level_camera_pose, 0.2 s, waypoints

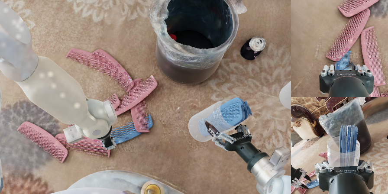R 211 1062 255, -53 37 77, 81 50 31, 86. L -122 1201 221, 5 100 2, -38 0 93, 49. Camera 1215, 0 96 29, 100 0 0
R553766314447537577581550531086 L470800305505600502462500593049

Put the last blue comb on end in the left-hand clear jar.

R553766314447537577581550531045 L469799305505600502462500592006
